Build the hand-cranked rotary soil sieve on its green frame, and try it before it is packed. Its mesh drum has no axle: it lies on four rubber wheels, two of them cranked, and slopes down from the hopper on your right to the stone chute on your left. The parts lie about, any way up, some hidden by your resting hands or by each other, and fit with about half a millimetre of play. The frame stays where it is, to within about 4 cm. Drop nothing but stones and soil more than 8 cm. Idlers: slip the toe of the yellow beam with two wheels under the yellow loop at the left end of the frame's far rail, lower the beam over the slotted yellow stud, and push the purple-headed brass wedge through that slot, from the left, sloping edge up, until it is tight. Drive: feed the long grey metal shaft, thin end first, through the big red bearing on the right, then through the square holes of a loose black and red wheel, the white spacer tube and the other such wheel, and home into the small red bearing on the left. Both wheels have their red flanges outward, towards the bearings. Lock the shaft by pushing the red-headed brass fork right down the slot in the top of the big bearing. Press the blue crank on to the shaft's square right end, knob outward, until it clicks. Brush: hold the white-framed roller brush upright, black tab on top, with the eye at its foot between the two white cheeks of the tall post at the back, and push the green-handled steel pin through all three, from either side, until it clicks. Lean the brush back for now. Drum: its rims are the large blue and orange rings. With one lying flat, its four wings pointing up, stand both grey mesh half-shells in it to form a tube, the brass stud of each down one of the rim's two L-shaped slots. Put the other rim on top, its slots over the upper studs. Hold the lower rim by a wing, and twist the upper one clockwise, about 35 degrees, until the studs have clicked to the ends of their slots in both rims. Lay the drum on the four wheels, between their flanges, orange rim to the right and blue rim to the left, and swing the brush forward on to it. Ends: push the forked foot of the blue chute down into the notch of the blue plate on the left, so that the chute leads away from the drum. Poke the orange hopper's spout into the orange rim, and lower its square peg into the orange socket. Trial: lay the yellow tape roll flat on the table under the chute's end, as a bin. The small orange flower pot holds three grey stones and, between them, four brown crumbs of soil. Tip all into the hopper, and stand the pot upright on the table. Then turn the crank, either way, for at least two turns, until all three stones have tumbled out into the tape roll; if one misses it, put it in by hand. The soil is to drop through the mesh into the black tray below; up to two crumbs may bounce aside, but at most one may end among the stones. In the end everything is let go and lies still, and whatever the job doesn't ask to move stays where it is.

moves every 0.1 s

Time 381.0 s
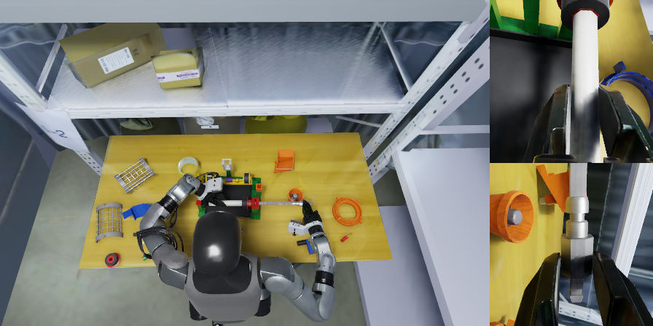C562 R560745339482529594491404527022e559727250 L487754339577560478493474404021e429720309

R499501500 L505500499
L503500499
L502500499
hold
hold
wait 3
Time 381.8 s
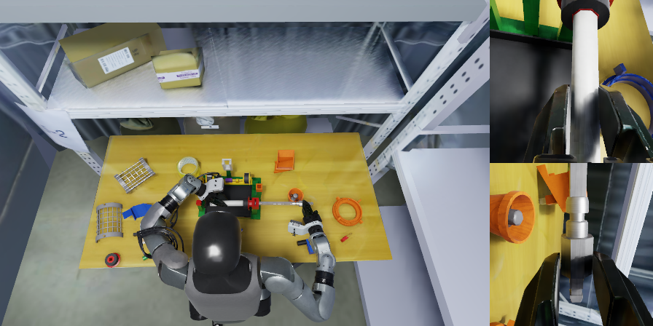C562 R560746339482529594490404528022e559727250 L488754339577561478494474404021e430720310

hold
hold
R488502501
R477503501 L502500500
R468503502 L502500500
R466503503
